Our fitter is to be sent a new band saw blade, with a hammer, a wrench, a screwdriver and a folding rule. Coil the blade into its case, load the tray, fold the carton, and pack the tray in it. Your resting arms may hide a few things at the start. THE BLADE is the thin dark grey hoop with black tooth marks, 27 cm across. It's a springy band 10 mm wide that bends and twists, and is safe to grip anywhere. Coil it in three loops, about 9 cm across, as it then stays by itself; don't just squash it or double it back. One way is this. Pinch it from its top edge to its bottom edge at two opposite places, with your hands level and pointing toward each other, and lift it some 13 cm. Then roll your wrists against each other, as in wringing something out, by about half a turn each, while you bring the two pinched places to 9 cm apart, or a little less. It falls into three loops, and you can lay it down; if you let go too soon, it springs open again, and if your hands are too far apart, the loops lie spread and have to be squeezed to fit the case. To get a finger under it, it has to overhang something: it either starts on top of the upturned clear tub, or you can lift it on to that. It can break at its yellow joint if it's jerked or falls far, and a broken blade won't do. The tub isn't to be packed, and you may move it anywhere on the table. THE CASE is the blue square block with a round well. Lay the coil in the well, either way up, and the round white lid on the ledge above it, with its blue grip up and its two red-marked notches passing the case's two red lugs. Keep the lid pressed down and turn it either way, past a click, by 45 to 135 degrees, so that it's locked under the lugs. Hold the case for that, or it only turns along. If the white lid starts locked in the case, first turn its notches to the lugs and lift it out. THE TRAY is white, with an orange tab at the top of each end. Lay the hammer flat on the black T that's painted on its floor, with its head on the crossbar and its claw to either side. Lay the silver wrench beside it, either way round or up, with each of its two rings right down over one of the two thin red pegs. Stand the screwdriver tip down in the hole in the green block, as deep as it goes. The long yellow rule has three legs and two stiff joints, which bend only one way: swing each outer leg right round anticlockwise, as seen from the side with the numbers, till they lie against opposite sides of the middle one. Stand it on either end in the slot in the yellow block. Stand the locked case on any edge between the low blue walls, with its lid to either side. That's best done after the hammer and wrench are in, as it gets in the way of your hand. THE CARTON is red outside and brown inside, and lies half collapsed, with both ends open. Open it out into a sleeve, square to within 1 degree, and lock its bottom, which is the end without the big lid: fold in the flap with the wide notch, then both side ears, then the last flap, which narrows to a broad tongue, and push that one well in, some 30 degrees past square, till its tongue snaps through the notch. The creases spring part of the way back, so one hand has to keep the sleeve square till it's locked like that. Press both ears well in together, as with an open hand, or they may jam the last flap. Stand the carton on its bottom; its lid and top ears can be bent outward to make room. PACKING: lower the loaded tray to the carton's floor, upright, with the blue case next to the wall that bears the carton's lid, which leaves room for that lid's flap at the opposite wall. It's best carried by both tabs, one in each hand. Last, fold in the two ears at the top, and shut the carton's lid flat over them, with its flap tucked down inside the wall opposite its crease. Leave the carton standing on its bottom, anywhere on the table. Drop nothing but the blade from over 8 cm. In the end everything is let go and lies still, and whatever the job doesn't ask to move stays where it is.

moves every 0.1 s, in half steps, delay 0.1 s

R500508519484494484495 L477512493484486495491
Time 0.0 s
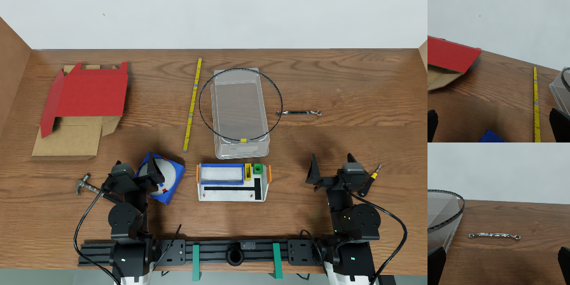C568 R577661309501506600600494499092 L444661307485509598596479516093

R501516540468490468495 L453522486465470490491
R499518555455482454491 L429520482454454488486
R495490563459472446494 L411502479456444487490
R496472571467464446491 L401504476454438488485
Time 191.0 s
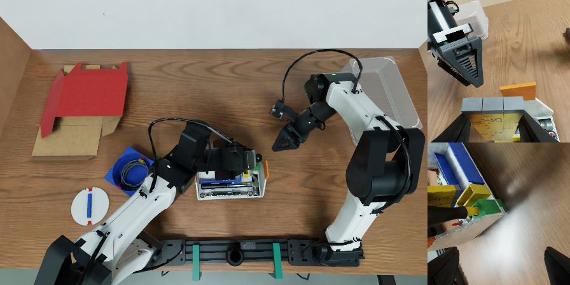C568 R545680322442576471544559567070 L524658304590541514504524403039

L495526504497494503490
L495520504495494504490
L495518504495494504490
L495516504495494504490
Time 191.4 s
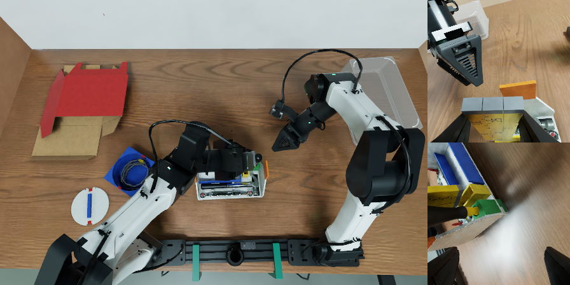C568 R545680322442576471544559567070 L524659304590541514504525403039

L495516504495494504490
L495516504495494504490
L495516504495494504490
L495516504495494504490
L497516503497494503490
L497512503
L499506503
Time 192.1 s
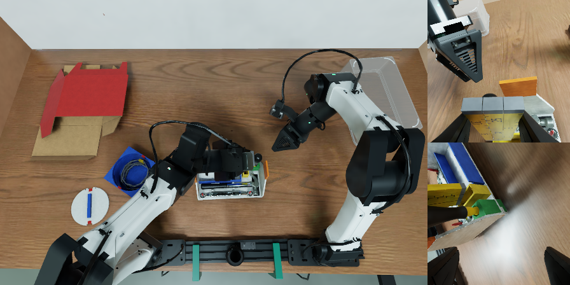C568 R545680322442576471544559567070 L524660304589543515506523403039

hold
hold
hold
hold
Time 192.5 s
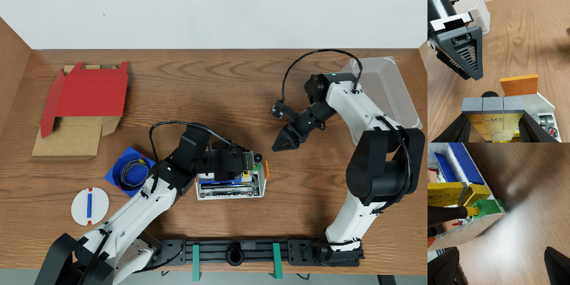C568 R545680322442576471544559567070 L524661305589543516507523403039

hold
hold
L502506499
L501510497498500501490
L499514498
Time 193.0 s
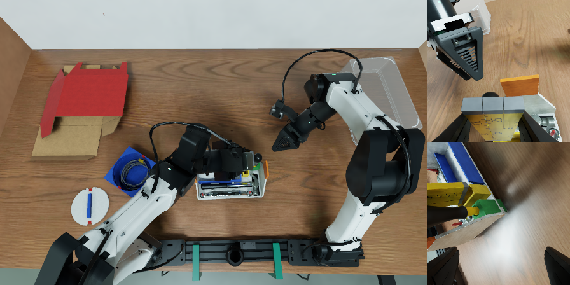C568 R545680322442576471544559567070 L524661305589543516507523403039

L499514498
L499510496
L500510494
L501510489
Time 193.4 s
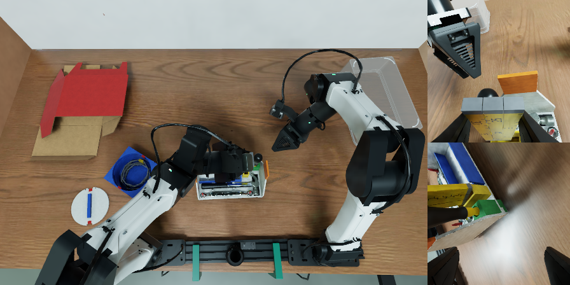C568 R545680322442576471544559567070 L524663304589543516507523403039

L501506489
L499504496494500500490
L498504501488500502490
L497504505484500501490
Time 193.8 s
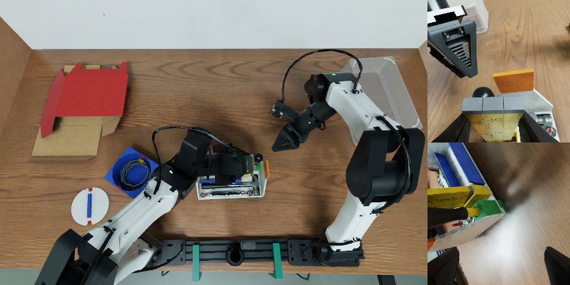C568 R545680322442576471544559567070 L524664303589543516506523403039

L497504511479500501490
L498506513477500499490
L497506516474500498490
L496508518475498500490
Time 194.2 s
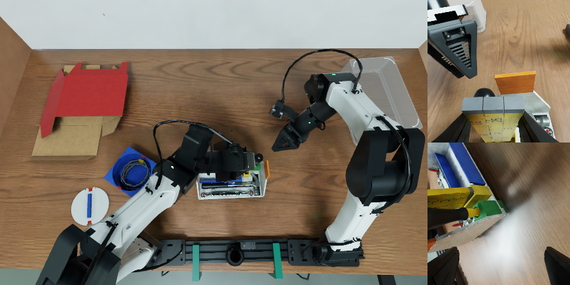C568 R545680322442576471544559567070 L525663304589543512505517402039

L496510518473498501490
L495516516475498502490
L494520515477498501490
L493526511482498502490
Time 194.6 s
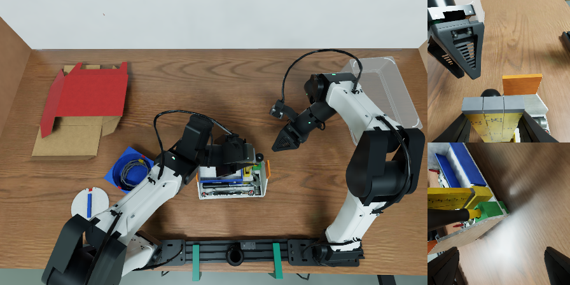C568 R545680322442576471544559567070 L525663307590543508505508400039

L492532507485496505490
L491534505487496506490
L491534505487496506490
L491534505487496506490
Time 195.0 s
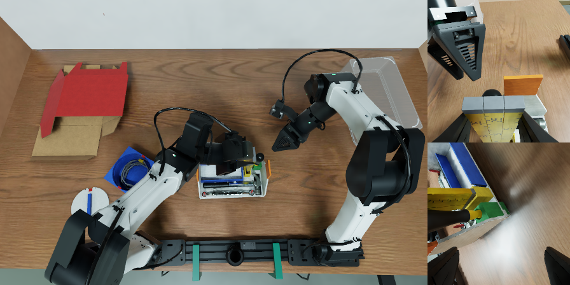C568 R545680322442576471544559567070 L525663307591542506504506400039

L489534506488494508490
L489534506488494508490
L489534506488494508490
L489534506488494508490
L489534506488494508490
L489534506488494508490
L490528501490494508490
L493522498492492507490
L494516496494492506490
L492512496496492506490
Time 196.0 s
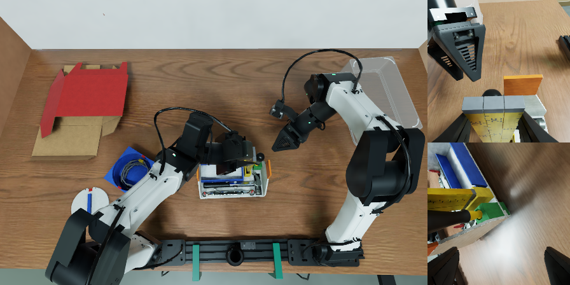C568 R545680322442576471544559567070 L525663307591541506504506400039

L495508491497492505490
L494508489499492504490
L494508489497494503490
L494508494495496504490
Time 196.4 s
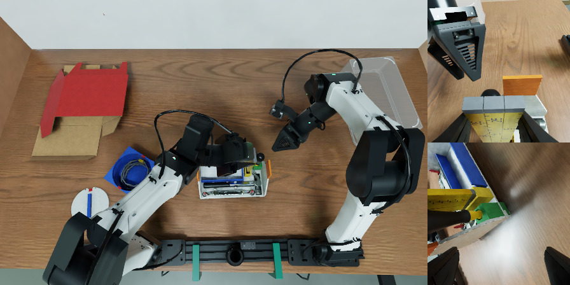C568 R545680322442576471544559567070 L525663307590542509506507400039

L493510498492496503490
L494510502491496503490
L493514504489496504490
L494516508486496503490
L493518511486496503490
L495522510484498503490
L495528510484498503490
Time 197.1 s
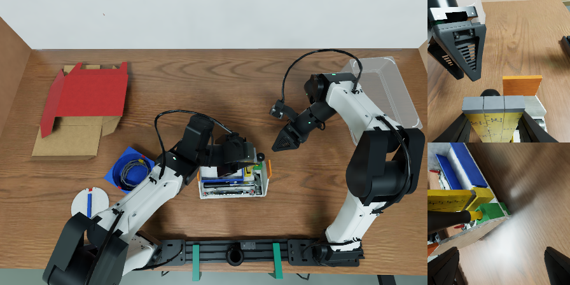C568 R545680322442576471544559567070 L526663307590542508507505400039

L494520515488498502490
L494502513493498498490
L494494513
L495488510
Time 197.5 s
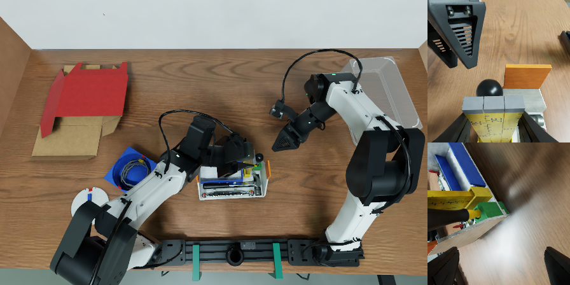C568 R545680322442576471544559567070 L526668307589545506507499400039

L495488510
L495488510
L495488510
L495488510
L497488509
L501490508
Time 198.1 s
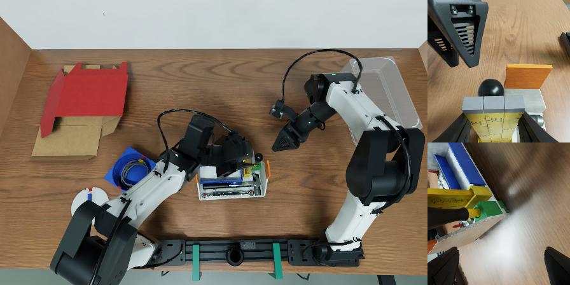C568 R545680322442576471544559567070 L525668308590544506507497400039

L502490506
L502490506
L502490506
L502490506
L502490506
L502490506
L501494504
